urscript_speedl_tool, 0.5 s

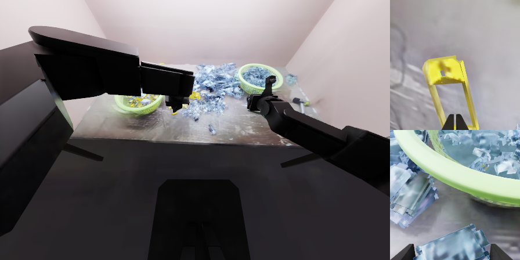R 290 394 401, 0 53 85, 100 0 0, 52. L -104 422 352, -31 95 -3, 93 32 18, 2. Base. Camera 441, 0 87 49, 100 0 0

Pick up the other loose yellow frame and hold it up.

speedl(in_tool([0.000, 0.000, 0.000, 0.00, 0.00, 0.00]), a=5) # right
rq_move(178) # right
speedl(in_tool([0.042, 0.037, -0.089, -0.33, 0.03, 0.38]), a=5) # left
rq_move(191) # left
set_base([0.000, 0.000, 0.000])
